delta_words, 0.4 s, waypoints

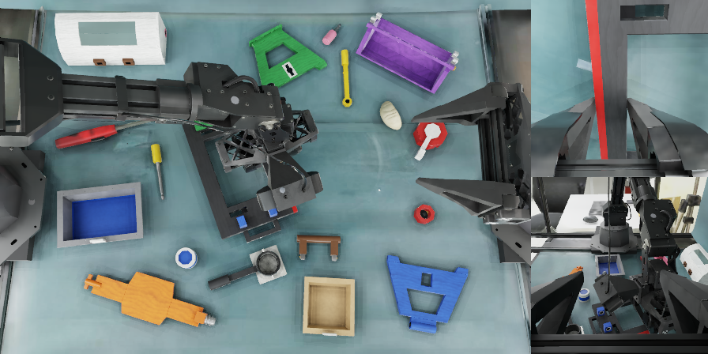R 182 485 161, -100 0 3, 3 -2 100, 65. L 5 746 237, 1 100 0, -94 1 -35, 26. Camera 783, 0 97 26, 100 0 0

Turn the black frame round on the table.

R tipaway 0 L down 15 near 1 tipaway 0 close 26
